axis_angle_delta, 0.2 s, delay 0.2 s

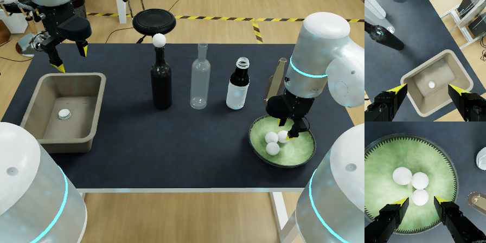R 642 -323 50, 0 1 -100, 99 17 0, 52. L 735 312 252, 0 0 -100, -86 51 0, 81. Camera 44 17 789, 66 -2 -75, -1 -100 1

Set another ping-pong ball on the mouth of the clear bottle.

right position: -0.1 0.0 -1.5; rotation: 0.01 0.77 -0.64 0.2; gripper: 5.1
left position: 0.0 0.0 0.0; rotation: 0.75 0.33 -0.58 0.1; gripper: 8.2
